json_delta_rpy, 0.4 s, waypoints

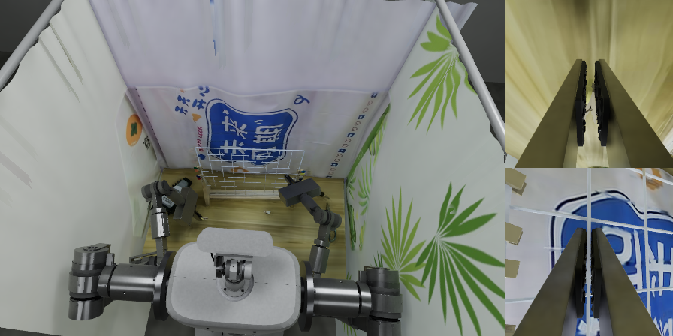R 591 -183 255, 81 37 -46, -42 91 -2, 2. L 429 233 73, -3 -37 -93, 100 -7 0, 5. Camera -159 -36 1514, 53 1 -85, 7 -100 2

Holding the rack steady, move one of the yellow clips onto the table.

{"right": {"position": {"x": -0.1, "y": -2.0, "z": -1.0}, "rotation": {"roll": 0.4, "pitch": -0.3, "yaw": -0.4}, "grip": 0.00}, "left": {"position": {"x": -10.3, "y": -1.9, "z": -53.4}, "rotation": {"roll": -0.1, "pitch": 0.1, "yaw": -0.2}, "grip": 0.00}}
